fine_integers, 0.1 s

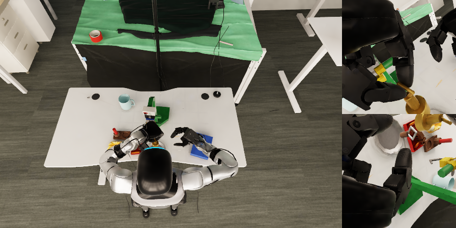R 243 -80 181, -27 89 -37, 96 28 -2, 35, tips 2 60 132, 0 104 127, -44 44 62. L 243 22 215, 17 8 -98, -42 91 1, 3, tips 19 -77 125, 18 -83 128, -33 -36 59. Camera -162 -46 1157, 50 -2 -86, -5 -100 0
24282,-7975,18131,-12316,-16268,-8149,3474,227,6011,13187,42,10432,12681,-4351,4428,6206,24254,2192,21491,-6336,28884,676,339,1855,-7735,12519,1810,-8290,12806,-3282,-3635,5900

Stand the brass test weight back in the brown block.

24267,-9315,18121,-12196,-16345,-8339,4125,229,6026,13185,54,10378,12670,-4351,4428,6204,24897,4330,21329,-8180,28226,752,0,1855,-7738,12518,1809,-8291,12807,-3282,-3635,5897
